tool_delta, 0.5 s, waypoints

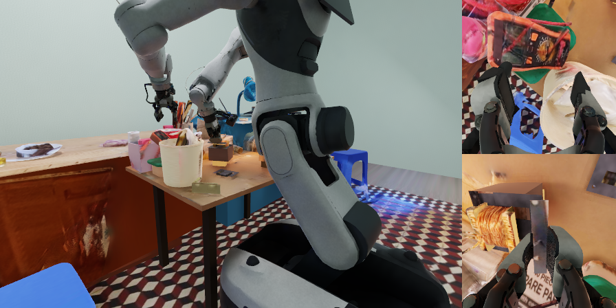R -63 210 1158, 30 92 25, -32 34 -89, 13. L -284 97 1095, 0 91 40, 100 1 -4, 59. Camera 352, 0 23 97, 100 0 0

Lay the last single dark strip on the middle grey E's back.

R499510503501499497487 L500500500500500500501
